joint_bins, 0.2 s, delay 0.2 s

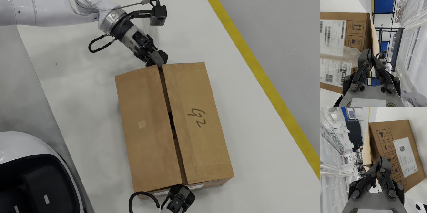R joints -85 -68 88 -89 16 4 28, 428 -280 179, 80 43 -42, -37 -20 -91, 0. L joints 44 -75 -70 -50 -6 -13 -57, 518 26 187, 39 -90 -17, 7 -16 99, 0. Camera 336 -331 1052, 14 28 -95, 89 -45 0

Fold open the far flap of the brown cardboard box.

129 128 127 132 128 125 128 0 130 128 128 119 128 135 129 0
